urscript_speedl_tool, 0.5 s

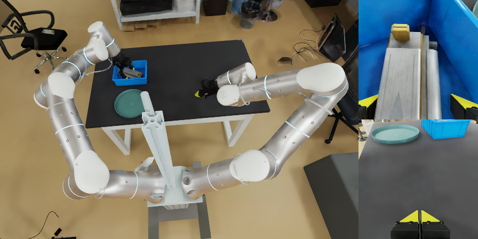R 103 988 728, -69 71 13, 18 -1 98, 0. L -368 1006 926, 33 94 -13, -37 0 -93, 80. Camera 1036, -2 88 48, 100 2 0

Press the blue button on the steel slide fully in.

speedl(in_tool([0.000, 0.000, 0.000, 0.00, 0.00, 0.00]), a=5) # right
rq_move(255) # right
speedl(in_tool([0.049, 0.001, -0.122, 0.00, 0.00, 0.00]), a=5) # left
rq_move(13) # left
